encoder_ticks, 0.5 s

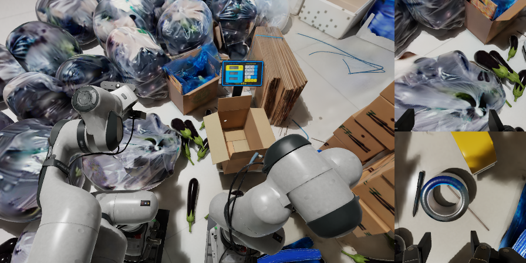R joints -25 -1 -33 -160 -3 149 -6, 171 -491 203, -11 13 -99, -77 -64 0, 52. L joints 8 -63 3 -164 -2 128 11, 351 259 524, 47 0 -88, -1 -100 -1, 89. Camera -135 -48 1277, 51 4 -86, 11 -99 2
1761,2037,1671,226,2010,3746,1982,52,2136,1328,2078,182,2023,3509,2169,89

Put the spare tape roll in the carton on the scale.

1697,2235,1760,264,2267,3876,1760,52,2136,1328,2078,182,2023,3509,2169,89
